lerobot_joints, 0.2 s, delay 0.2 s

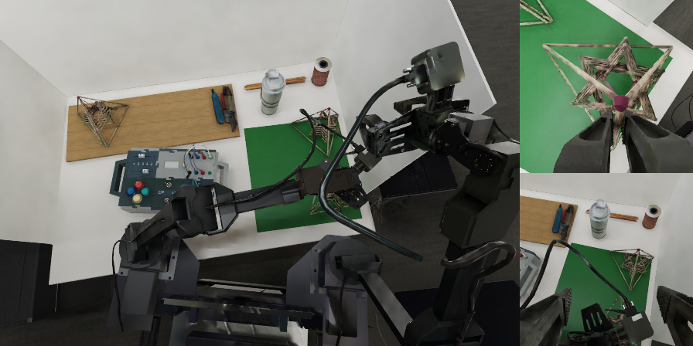R joints 8 -35 -8 10 88 -12, 236 -230 570, 66 29 -70, 41 -91 0, 68. L joints -73 37 -34 9 71 -30, 206 -257 223, 23 -23 -95, -72 -70 0, 5. Camera -23 -37 995, 31 2 -95, 7 -100 1
{"right_j1.pos": 8.2, "right_j2.pos": -35.3, "right_j3.pos": -7.7, "right_j4.pos": 9.6, "right_j5.pos": 87.8, "right_j6.pos": -12.2, "right_grip.pos": 100, "left_j1.pos": -72.8, "left_j2.pos": 36.7, "left_j3.pos": -34.3, "left_j4.pos": 9.5, "left_j5.pos": 70.5, "left_j6.pos": -29.9, "left_grip.pos": 7}

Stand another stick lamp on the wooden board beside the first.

{"right_j1.pos": 8.2, "right_j2.pos": -35.3, "right_j3.pos": -7.7, "right_j4.pos": 9.6, "right_j5.pos": 87.8, "right_j6.pos": -12.2, "right_grip.pos": 100, "left_j1.pos": -69.8, "left_j2.pos": 26.2, "left_j3.pos": -25.4, "left_j4.pos": 8.4, "left_j5.pos": 71.4, "left_j6.pos": -26.1, "left_grip.pos": 0}
